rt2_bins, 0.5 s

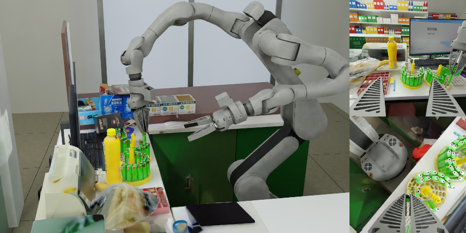R 509 -2 123, -12 9 -99, 73 69 -3, 9. L 340 249 210, 93 -2 -36, -2 -100 1, 118. Camera 567 1780 839, -10 -93 -34, -99 11 0

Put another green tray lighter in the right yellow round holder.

0 128 128 122 128 128 128 255 128 128 128 128 128 128 3
